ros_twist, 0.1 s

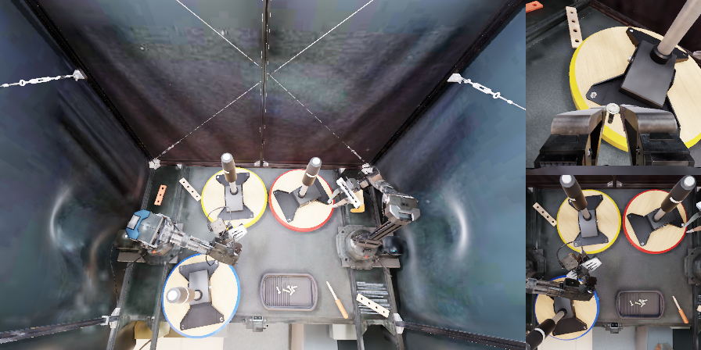R 172 -328 141, -45 82 -36, -89 -45 8, 19. L 61 153 140, 73 25 -64, 48 -85 22, 11. Camera -217 9 1240, 43 -1 -90, 2 -100 2

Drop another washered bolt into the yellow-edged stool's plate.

right_twist: {linear: {x: 0.000, y: 0.000, z: 0.000}, angular: {x: 0.00, y: 0.00, z: 0.00}}
right_gripper: {position: 0.019}
left_twist: {linear: {x: 0.069, y: 0.052, z: -0.040}, angular: {x: 0.20, y: -0.32, z: 0.20}}
left_gripper: {position: 0.000}
